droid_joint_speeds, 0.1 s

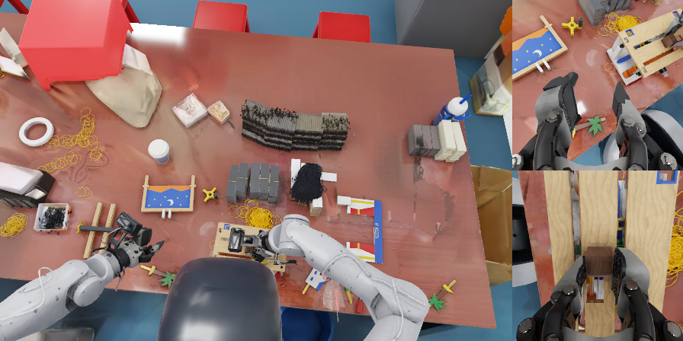R joints -24 -54 8 -93 -33 -28 50, 394 -23 133, 3 50 -87, 100 -6 1, 28. L joints 43 5 -12 -126 10 -1 1, 366 256 250, 65 -52 -55, -52 -84 18, 35. Camera 58 -50 1396, 44 2 -90, 8 -100 1

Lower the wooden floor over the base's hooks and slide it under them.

[-0.05, -0.03, -0.03, 0.08, -0.09, -0.02, -0.09, 1.00, 0.00, 0.00, 0.00, 0.00, 0.00, 0.00, 0.00, 0.70]
